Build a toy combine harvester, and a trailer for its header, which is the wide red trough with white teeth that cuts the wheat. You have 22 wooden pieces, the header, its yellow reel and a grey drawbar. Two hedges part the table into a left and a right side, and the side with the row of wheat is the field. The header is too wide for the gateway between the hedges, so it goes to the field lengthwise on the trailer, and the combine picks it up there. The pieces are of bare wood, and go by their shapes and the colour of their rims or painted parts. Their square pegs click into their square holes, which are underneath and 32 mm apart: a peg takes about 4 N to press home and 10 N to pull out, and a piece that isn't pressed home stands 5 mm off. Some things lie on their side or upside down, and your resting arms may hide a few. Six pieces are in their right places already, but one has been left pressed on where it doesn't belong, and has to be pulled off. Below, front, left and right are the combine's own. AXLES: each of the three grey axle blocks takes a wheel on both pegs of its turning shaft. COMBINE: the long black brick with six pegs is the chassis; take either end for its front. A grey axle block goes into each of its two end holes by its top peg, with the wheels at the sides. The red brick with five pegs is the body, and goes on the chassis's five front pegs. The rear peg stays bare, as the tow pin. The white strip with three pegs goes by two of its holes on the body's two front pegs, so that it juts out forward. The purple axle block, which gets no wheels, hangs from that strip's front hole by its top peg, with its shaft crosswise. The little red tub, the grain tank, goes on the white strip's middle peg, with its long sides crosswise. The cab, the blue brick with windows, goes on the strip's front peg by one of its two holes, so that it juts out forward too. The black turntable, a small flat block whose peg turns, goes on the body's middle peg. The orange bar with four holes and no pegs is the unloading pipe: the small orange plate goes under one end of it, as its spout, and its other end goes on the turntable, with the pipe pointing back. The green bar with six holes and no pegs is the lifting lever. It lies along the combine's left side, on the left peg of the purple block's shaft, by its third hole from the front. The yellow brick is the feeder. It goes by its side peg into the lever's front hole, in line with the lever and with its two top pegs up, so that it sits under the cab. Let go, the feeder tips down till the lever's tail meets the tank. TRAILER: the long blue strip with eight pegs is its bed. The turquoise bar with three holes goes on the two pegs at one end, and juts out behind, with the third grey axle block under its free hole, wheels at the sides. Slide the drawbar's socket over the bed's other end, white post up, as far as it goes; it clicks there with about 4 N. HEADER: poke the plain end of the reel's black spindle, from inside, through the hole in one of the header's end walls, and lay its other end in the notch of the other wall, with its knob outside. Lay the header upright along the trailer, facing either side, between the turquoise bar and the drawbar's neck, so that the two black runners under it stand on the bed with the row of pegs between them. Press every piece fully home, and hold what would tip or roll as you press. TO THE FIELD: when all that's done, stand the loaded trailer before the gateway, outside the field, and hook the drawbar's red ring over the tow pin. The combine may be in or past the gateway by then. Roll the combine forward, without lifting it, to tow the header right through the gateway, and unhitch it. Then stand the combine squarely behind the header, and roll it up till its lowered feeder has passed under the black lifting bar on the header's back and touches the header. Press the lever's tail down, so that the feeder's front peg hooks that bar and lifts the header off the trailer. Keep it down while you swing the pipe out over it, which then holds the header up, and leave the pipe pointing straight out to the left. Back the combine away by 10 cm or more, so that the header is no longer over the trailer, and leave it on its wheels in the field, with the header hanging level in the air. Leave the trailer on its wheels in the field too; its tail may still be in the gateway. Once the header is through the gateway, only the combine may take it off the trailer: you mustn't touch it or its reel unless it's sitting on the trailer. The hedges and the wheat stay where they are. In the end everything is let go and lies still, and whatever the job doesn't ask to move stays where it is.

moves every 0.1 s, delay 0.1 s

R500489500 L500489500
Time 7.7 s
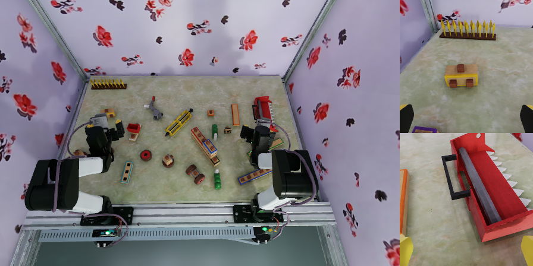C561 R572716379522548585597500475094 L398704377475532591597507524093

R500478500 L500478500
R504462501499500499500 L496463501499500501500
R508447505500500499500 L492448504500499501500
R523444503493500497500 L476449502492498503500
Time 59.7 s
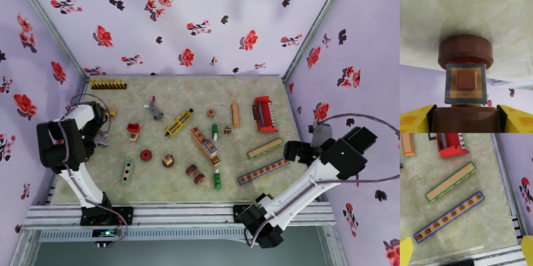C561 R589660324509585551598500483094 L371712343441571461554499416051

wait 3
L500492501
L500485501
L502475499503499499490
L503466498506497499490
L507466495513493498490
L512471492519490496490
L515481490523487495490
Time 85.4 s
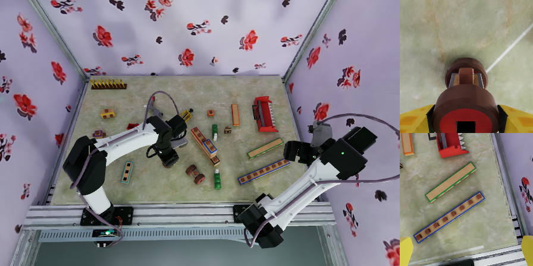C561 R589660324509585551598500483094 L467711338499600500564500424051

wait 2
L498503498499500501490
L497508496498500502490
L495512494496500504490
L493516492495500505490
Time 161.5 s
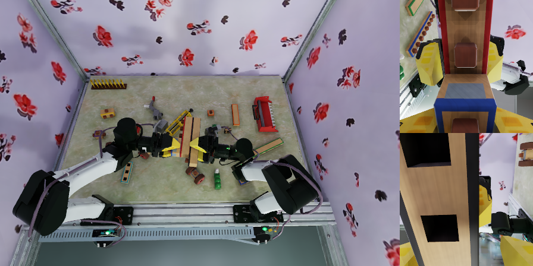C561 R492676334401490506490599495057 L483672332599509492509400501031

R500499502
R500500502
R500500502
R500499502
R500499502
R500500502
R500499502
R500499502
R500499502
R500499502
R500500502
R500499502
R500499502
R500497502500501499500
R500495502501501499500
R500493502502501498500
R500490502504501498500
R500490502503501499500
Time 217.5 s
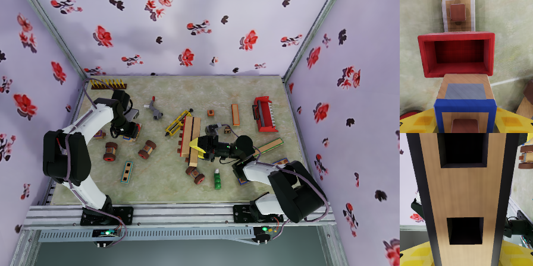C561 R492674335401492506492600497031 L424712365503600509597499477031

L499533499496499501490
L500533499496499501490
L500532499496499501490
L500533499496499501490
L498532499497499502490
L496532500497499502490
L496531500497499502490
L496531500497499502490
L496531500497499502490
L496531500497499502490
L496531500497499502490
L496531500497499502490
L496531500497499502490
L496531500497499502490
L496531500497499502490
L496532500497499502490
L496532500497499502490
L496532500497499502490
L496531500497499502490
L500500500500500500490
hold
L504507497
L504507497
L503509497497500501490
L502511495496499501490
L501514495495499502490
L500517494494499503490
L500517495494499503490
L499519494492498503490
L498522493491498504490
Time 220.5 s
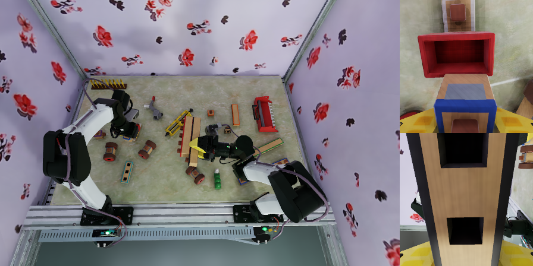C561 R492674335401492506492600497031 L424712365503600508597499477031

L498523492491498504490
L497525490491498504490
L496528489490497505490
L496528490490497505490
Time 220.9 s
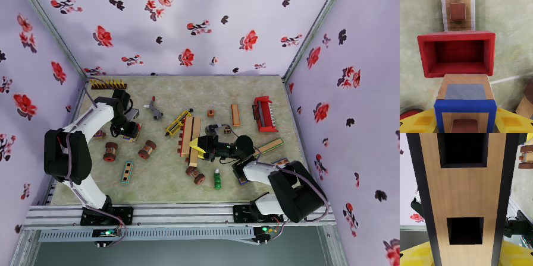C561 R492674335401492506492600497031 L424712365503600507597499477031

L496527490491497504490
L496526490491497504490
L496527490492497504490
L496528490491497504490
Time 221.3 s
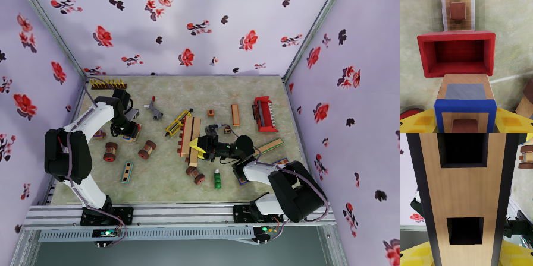C561 R492674335401492506492600497031 L424712365503600506597499477031

L496527490491497504490
L496528490491497504490
L496527490492497504490
L496527490492497504490
L496527490492497504490
L496528490491497504490
L496528490491497504490
L496528490491497504490
L496527490492497504490
L500500500500500500490
hold
hold
L500502501
L500501501
L500501500
L500500500
hold
hold
hold
hold
hold
L497507499498499502490
L494513497497498503490
L492517496496497504490
L491521495495497505490
L489524494494497506490
L488526493493496507490
L487528492492496507490
L487528493492496507490
L487527493492496507490
L490524492493497505490
L493520492493498504490
L493521492493498504490
L493521492493498504490
L493521493494497504490
L493521493494497504490
L493521493494498504490
L493521493493498504490
L493521492493497504490
L493521493493498504490
L493521494494498504490
L493521494494497504490
L493521494494497504490
L493521493494498504490
L493521493494498504490
L500500500500500500490
hold
hold
hold
hold
L500500500
hold
hold
hold
hold
hold
hold
L499502499
L498505499499499501490
L497508497498499501490
L496511497497499502490
L496511496497499502490
L495513496496498502490
L494516495495498503490
L494517494495498503490
L493519494494497503490
L492522493494497504490
L492521493494497504490
L492521493493498504490
L492521492493498504490
L492521492493497504490
L492521493494497504490
L492521493494498504490
L492521493494497504490
L492521492493498504490
L492521492493497504490
L492521492493497504490
L492521493494498504490
L492521493494498504490
L492521493494497504490
L500500500500500500490
hold
hold
hold
hold
L500500500
hold
hold
hold
hold
hold
hold
L497507498498499502490
L494513497497498503490
L492517496496497504490
L490521495495497505490
L489524493494497506490
L488526492493496506490
L487528492492496507490
L487528492492496507490
L487527492492496507490
L490524492493497505490
L493521492493498504490
L492521491493498504490
L492521492493498504490
L492521492493497504490
L492521492493497504490
L492521493494498504490
L492521493494498504490
L492521493494498504490
L492521492493497504490
L492521492493497504490
L492521492493498504490
L492521493494498504490
L492521493494498504490
L492521493494497504490
L500500500500500500490
hold
hold
hold
hold
L500500500
hold
hold
hold
hold
hold
hold
L499503499
L498505498498499501490
L497508497497499501490
L496511496497499502490
L496511496497499502490
L495513495496498502490
L494516494495498503490
L494517494495498503490
L493519493494497503490
L492522493493497504490
L492522493493497504490
L492521493493498504490
L492521493493498504490
L492521493493498504490
L492521493493497504490
L492521493493497504490
L492521493493497504490
L493521493493498504490
L493521493493498504490
L492521493493498504490
L492521493493498504490
L492521493493497504490
L492521493494497504490
L500500500500500500490
hold
hold
hold
hold
L500500500
hold
hold
hold
hold
hold
hold
L497507498498499502490
L494513497497498503490
L492518495495497504490
L490521495495497505490
L489524494494497505490
L488526493493497506490
L487528491492496506490
L487527492492496506490
L487527491492496506490
L490524491493497505490
L493521491493498504490
L492521491493498504490
L492521491493497504490
L492521492493498504490
L492521492493498504490
L492521493493498504490
L492521493494497504490
L492521493494497504490
L492521493494497504490
L492521492493498504490
L492521492493498504490
L492521492493498504490
L492521493494497504490
L492521493494497504490
L500500500500500500490
hold
hold
hold
hold
L500500500
hold
hold
hold
hold
hold
hold
L499503499
L498505498498499501490
L497508497497499501490
L496511496497499502490
L496511496497499502490
L495513495496498502490
L494516494495498503490
L494517494495498503490
L493519494494497503490
L492522493493497504490
L492521493493497504490
L492521493493497504490
L492521493493497503490
L492521493493497503490
L492521493493497504490
L492521493493497504490
L492521493493497504490
L492521493493497504490
L492521493493497504490
L492521493493497503490
L492521493493497503490
L492521493493497504490
L492521493493497504490
L500500500500500500490
hold
hold
hold
hold
L500500500
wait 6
L497507498498499502490
L494513497496498503490
L492518495495497504490
L490521494494497505490
L489524494493497505490
L488526493493496506490
L487528492492496506490
L487528492492496506490
L487528491492496506490
L490524491492497505490
L493521491493498503490
L492521491493497503490
L492521492493497504490
L492521492493497504490
L492521492493497504490
L492521493493497503490
L492521493493497504490
L492521493493498504490
L492521493493497503490
L492521493493497503490
L492521493493497504490
L493521493493497504490
L492521493493497503490
L492521493493497504490
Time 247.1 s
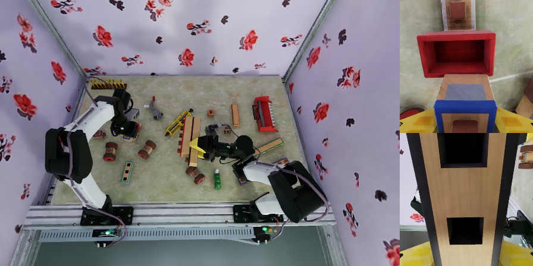C561 R492674335401492506492600497031 L424712365503600505597499477031

L500500500500500500490
hold
hold
hold
hold
L500500500
hold
hold
hold
hold
hold
hold
L499503499
L498505498498499501490
L497508497497499501490
L496511496496499502490
L496511496496498502490
L495513495496498502490
L494516494495498503490
L494517494494498503490
L493519493494497503490
L492521493493497503490
L492521493493497503490
L493521493493497503490
L492521493493497504490
L492521493493497503490
L492521493493497503490
L492521493493497503490
L492521493493497503490
L492521493493497504490
L493521493493497503490
L492521493493497503490
L492521493493497504490
L492521493493497504490
L492521493493497503490
L500500500500500500490
hold
hold
hold
hold
L500500500
hold
hold
hold
hold
hold
hold
L497507498498499502490
L494513496496498503490
L492517495495497504490
L491521494494497505490
L489523493493497505490
L488526493492496506490
L488528492492496506490
L488527492492496506490
L487527491492496506490
L490524491492497505490
L493521491493498503490
L492521491493497503490
L492521492493497504490
L492521492493497503490
L492521492493497503490
L493521493493497503490
L493521493493497503490
L493521493493497503490
L492521493493497503490
L492521493493497503490
L493521493493497503490
L493521493493497503490
L492521493493497504490
L492521493493497504490
L500500500500500500490
hold
hold
hold
hold
L500500500
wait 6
L496501501
L493501501
L493501501
L494501501
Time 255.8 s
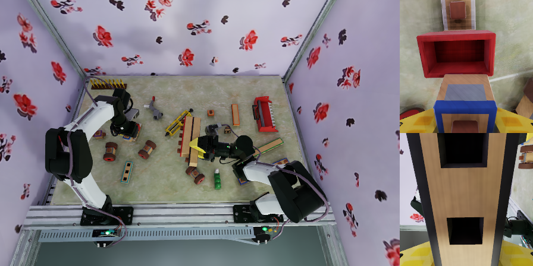C561 R492674335401492506492600497031 L424712365504600504597498477031

L495502501
L495501500
L494510501
L495518501
L495517501
L494523500
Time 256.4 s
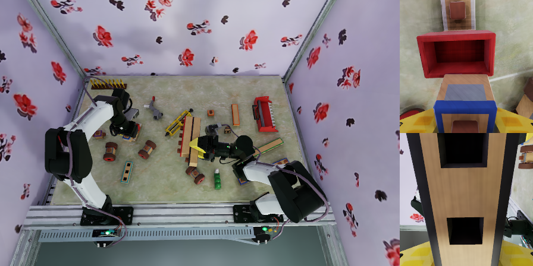C561 R492674335401492506492600497031 L424712366504600504597497477031

L494528500
L494532500
L494533499498499502490
L494534499496499502490
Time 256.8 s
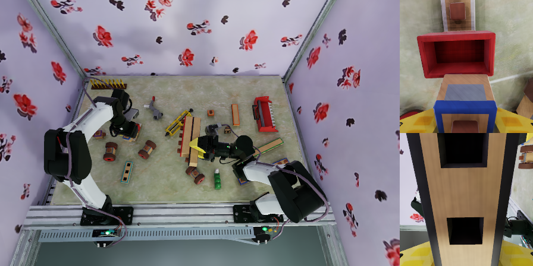C561 R492674335401492506492600497031 L424712365504600506597497476031

L495533500496499502490
L496533499496499502490
L497533498496499501490
L498533499496500501490
L499533499496500501490
L499533499497500501490
L499532499497499501490
L500533499497499501490
L500534499496500501490
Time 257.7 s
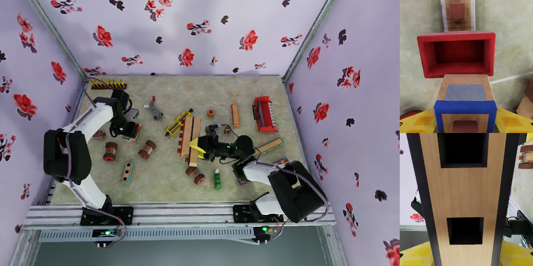C561 R492674335401492506492600497031 L424712365504600507597497476031

L501534499496499501490
L498532500497499502490
L496531501497499502490
L496531501497499502490
L496532501497499502490
L496532500497499502490
L496532500497499502490
L496531501497499502490
L496532501497499502490
L496532500497499502490
L496532500497499502490
L496531501497499502490
L496532501497499502490
L496532501497499502490
L496532500497499502490
L496531500497499502490
L500500500500500500490
hold
L499505498
L500505499
L499507499498499501490
L498509498497499501490
L497512497495499502490
L496515496494498503490
L496515496494498503490
L495518495493498503490
L494520494492497504490
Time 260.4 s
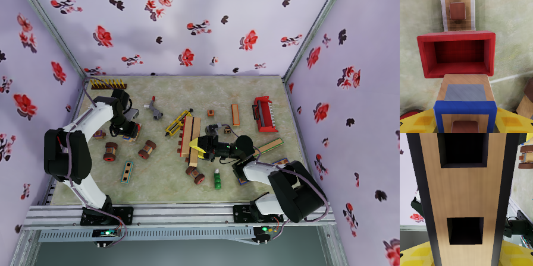C561 R492674335401492506492600497031 L424712365504600506597497476031

L494521494492497504490
L493523493491497504490
L492526491491497505490
L492526491491497505490
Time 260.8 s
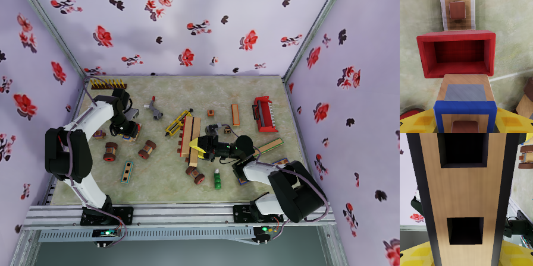C561 R492674335401492506492600497031 L424712366504600504597497476031

L492526491491497505490
L492526491492497505490
L492526491492497505490
L492526491492497505490
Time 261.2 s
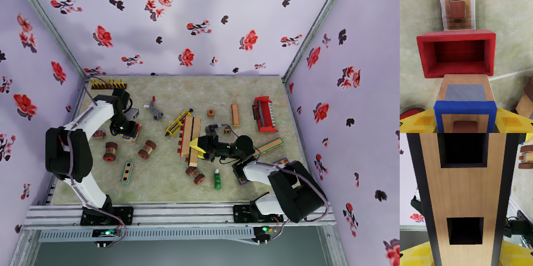C561 R492674335401492506492600497031 L424712366504600503597497477031

L492526491492497505490
L492526491492497505490
L492526491492497505490
L492526491492497505490
L492526491492497505490
L492526491492497505490
L492526491492497505490
L492526491492497505490
L500500500500500500490
hold
hold
hold
hold
L500501500
L500500500
hold
hold
hold
hold
hold
L496508498498499502490
L494514497496498504490
L491518495495497505490
L490521495494496506490
L489524494494496507490
L487527493493496508490
L487528492493495508490
L487528492492495508490
L487528491492495508490
L490524491493496506490
L493521491493497504490
L493521491493497504490
L493521491493497504490
L493521492493497504490
L493521493493497504490
L493521493493497504490
L493521493493497504490
L493521493493497504490
L493521493493497504490
L493521493494497504490
L493521493493497504490
L493521493493497504490
L493521493494497504490
L493521493494497504490
L500500500500500500490
hold
hold
hold
hold
L500500500
hold
hold
hold
hold
hold
hold
L499502499
L498505498499499501490
L497508497497499502490
L496511496497498502490
L496511496497498502490
L495513495496498503490
L494516494495498503490
L494517494495498503490
L493519493494497504490
L493522492493497504490
L493522492493497504490
L492521492493497504490
L492521492493497504490
L493521492493497504490
L493521493493497504490
L492521493493497504490
L493521493493497504490
L493521493493497504490
L493521492493497504490
L493521492493497504490
L493521493493497504490
L493521493493497504490
L493521493493497504490
L500500500500500500490
hold
hold
hold
hold
L500500500
hold
hold
hold
hold
hold
hold
L497507498498499502490
L494513496496498504490
L492518495495497505490
L490521494494497506490
L489524493494496507490
L488526493493496507490
L487528492492496508490
L487528491492496508490
L487527491492496508490
L490524491492496506490
L493521491493497504490
L493521492493497504490
L493521492493497504490
L493521493493497504490
L493521493493497504490
L493521493493497504490
L493521493494497504490
L493521493494497504490
L493521493494497504490
L492521492493497504490
L493521492493497504490
L493521493494497504490
L493521493494497504490
L493521493494497504490
L500500500500500500490
hold
hold
hold
hold
L500500500
hold
hold
hold
hold
hold
hold
L499502499
L498505498498499501490
L497508497497499502490
L496510496497498502490
L496511496497498502490
L495513495496498503490
L494516494495498503490
L494517494495498503490
L493519493494497504490
L492521492493497504490
L492521493493497504490
L493521493493497504490
L493521493493497504490
L493521493493497504490
L493521493494497504490
L492521493494497504490
L493521493494497504490
L493521492493497504490
L492521492493497504490
L492521493494497504490
L493521493494497504490
L493521492494497504490
L493521492493497504490
L500500500500500500490
hold
hold
hold
hold
L500500500
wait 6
L496507498498499502490
L494513497497498503490
L492518496496497505490
L490521495495497506490
L489524494494496506490
L488526493493496507490
L487528493493496507490
L487528493493496507490
L487528492493496507490
L490524491493496506490
L493521491493497504490
L493521491493497504490
L493521492494497504490
L493521493494497504490
L493521493494497504490
L492521493494497504490
L493521493494497504490
L493521493494497504490
L492521493494497504490
L492521493494497504490
L493521493494497504490
L493521493494497504490
L493521493494497504490
L493521493494497504490
L500500500500500500490
hold
hold
hold
hold
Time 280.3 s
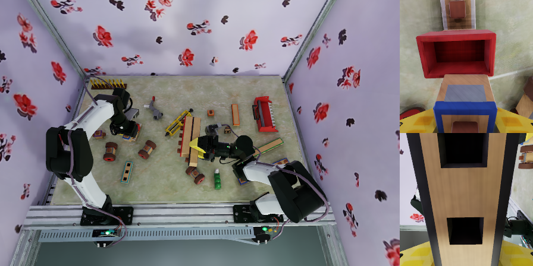C561 R492674335401492506492600497031 L424712366504600502597497477031

L500500500
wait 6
L499502499
L498505498499499501490
L497508497498499501490
L496511496497498502490
L496511496497498502490
L495513495496498502490
L494516495495498503490
L494517494495498503490
L493519493494497503490
L492522493494497504490
L493521493494497504490
L493522493494497504490
L492521493494497504490
L492522493494497504490
L492522493494497504490
L493522493494497504490
L493522493494497504490
L492522493495497504490
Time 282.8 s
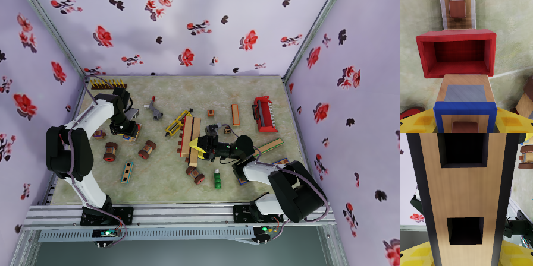C561 R492674335401492506492600497031 L424712366503600501597497477031

L492522493495497504490
L492522493495497504490
L492522492494497504490
L492522492494497504490
L492522492494497504490
L500500500500500500490
hold
hold
hold
hold
L500500500
hold
hold
hold
hold
hold
hold
L497508499499499502490
L494514498498498503490
L492518497498497504490
L491522497497497505490
L489525496496496506490
L488527495496496506490
L488528494495496507490
L488528494495496507490
L488528494495496506490
L490525493495496505490
L493521491494497504490
L493522491494497504490
L492522491494497504490
L492522492495497504490
L493522492495497504490
L492522492494497504490
L492522491494497504490
L492522491494497504490
L493522492495497504490
L492522492495497504490
L492522492495497504490
L492522491494497504490
L492522491494497504490
L492522491494497504490
L500500500500500500490
hold
hold
hold
hold
L500500500
hold
hold
hold
hold
hold
hold
L499502499
L498505498499499501490
L497508497498499501490
L496511496497499502490
L496511496497498502490
L495514495497498502490
L494516494496498503490
L494517494496498503490
L493520493495497503490
L492522492494497504490
L493522491494497504490
L493522491494497504490
L492522491494497504490
L492522491494497504490
L492522491494497504490
L492522491494497504490
L493522491494497504490
L493522491494497504490
L492522491494497504490
L492522491494497504490
L492522491494497504490
L492522491494497504490
L492522491494497504490
L500500500500500500490
hold
hold
hold
hold
L500500500
hold
hold
hold
hold
hold
hold
L497508499499499502490
L494514498498498503490
L492518497497497504490
L491522496496497505490
L489524494495497505490
L488527494495496506490
L488528494495496506490
L488528493495496506490
L488528493495496506490
L490525492494497505490
L493521492494498503490
L493521491494497504490
L492522491494497504490
L492522491494497504490
L492522491494498504490
L492522491494497504490
L492522491494497504490
L492522491494497504490
L492522491494498504490
L492522491494498504490
L492522491494498504490
L492522491494497504490
L492522491494497504490
L492522491494498504490
L500500500500500500490
hold
hold
hold
hold
L500500500
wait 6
L497501500
L494501501
L494501501
L494501501
L494501500
L494501500
L494509501
L494517501
L494517501
L494523500
L494528500
L494531500
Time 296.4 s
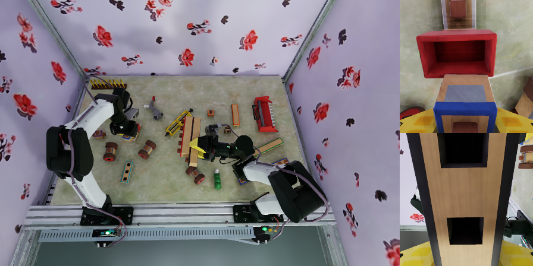C561 R492674335401492506492600497031 L424712366504600502597497477031

L493532500
L493533500498500501490
L495533500497500501490
L495533499497500500490
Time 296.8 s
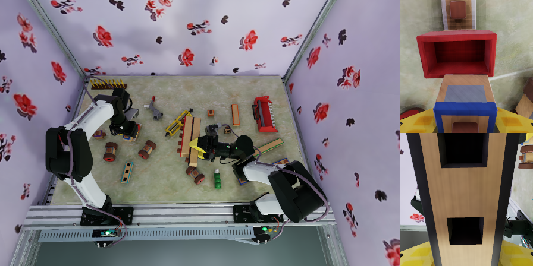C561 R492674335401492506492600497031 L424712366504600503597497477031

L497531499
L498531499
L498532499
L498532499497500500490
L499531500497501500490
L499532500497501500490
L500532500497500500490
L500533499497500500490
L498532500
L495531501
L496531501
L496531501
L496532500
L496532500
L496532500
L496532500
L496532499
L496532500
L496532500
L496531500
L496532500
L496531500
L496531500
L500500500500500500490
hold
L500505498
L500505500
L500502500
L500499499
L499502497498499501490
L497505493496499501490
L496508491495499502490
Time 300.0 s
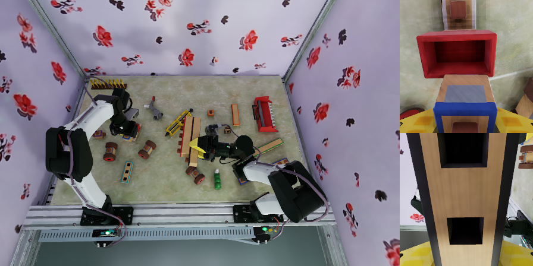C561 R492674335401492506492600497031 L424712366504600503597497478031

L495511489494498502490
L495513487493498503490
L494514486493498503490
L493516485492498503490
L493519483491497504490
L492521481491497504490
L492521481490497504490
L492521481490497504490
L492521481490497504490
L492521481490497504490
L492521481490498504490
L492521481490498504490
L492521481490498504490
L492521481491498504490
L492521481491498504490
L492521481490498504490
L492521481490498504490
L492521481490498504490
L492521481491498504490
L492521481490498504490
L500500500500500500490
hold
hold
hold
hold
L500500500
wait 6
L496505493497499502490
L493510487494498504490
L491513482492498505490
L489516479491498506490
L488518476490497507490
L487519474488497507490
L486520473488497507490
L486520473488498507490
L486520473488498507490
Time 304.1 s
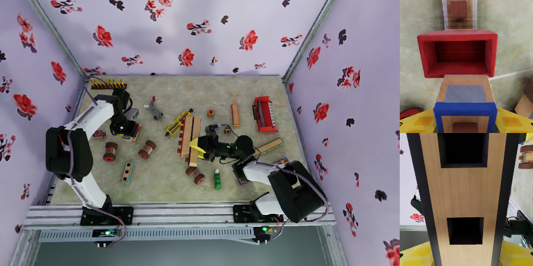C561 R492674335401492506492600497031 L424712366504600503598497479031

L488518476489498506490
L490517478490498505490
L491516480491499504490
L492516481492499504490
L492516481492499504490
L492516481492499504490
L492516481492499504490
L492516481492499504490
L492516481492499504490
L492516481492499504490
L492516481492499504490
L492516481492499504490
L492516481492499504490
L492516481492499504490
L492516481492499504490
L492516481492499504490
L492516481492499504490
L500500500500500500490
hold
hold
hold
hold
hold
L500500500
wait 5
L499502499
L499504499499500501490
L498507498
L497509497497500502490
L496512496497500502490
L495514495496500503490
L494516494495499503490
L493519493494499504490
L493521492494499504490
L492523492494499505490
L492523492494499505490
